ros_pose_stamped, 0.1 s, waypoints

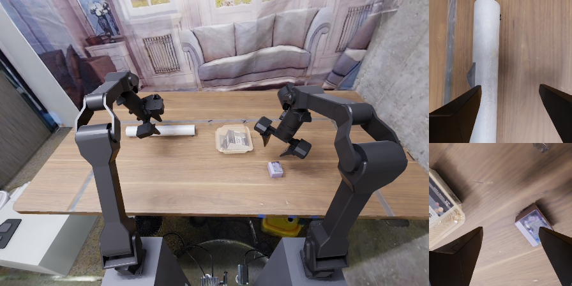R 342 -188 91, 11 18 -98, -57 -80 -21, 59. L 468 254 96, 20 -36 -91, -98 -7 -19, 62. Camera -146 5 631, 69 3 -72, 1 -100 -2
right_pose: {position: {x: 0.3417, y: -0.1880, z: 0.0914}, orientation: {x: -0.948, y: 0.301, z: -0.026, w: 0.101}}
right_gripper: {position: 0.0594}
left_pose: {position: {x: 0.4679, y: 0.2541, z: 0.0964}, orientation: {x: 0.704, y: -0.679, z: 0.202, w: 0.060}}
left_gripper: {position: 0.0616}

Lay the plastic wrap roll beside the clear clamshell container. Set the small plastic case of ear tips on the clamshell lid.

right_pose: {position: {x: 0.3025, y: -0.1963, z: 0.0869}, orientation: {x: -0.992, y: 0.046, z: -0.113, w: 0.024}}
right_gripper: {position: 0.0704}
left_pose: {position: {x: 0.4975, y: 0.3453, z: 0.0883}, orientation: {x: 0.702, y: -0.681, z: 0.207, w: 0.031}}
left_gripper: {position: 0.0697}
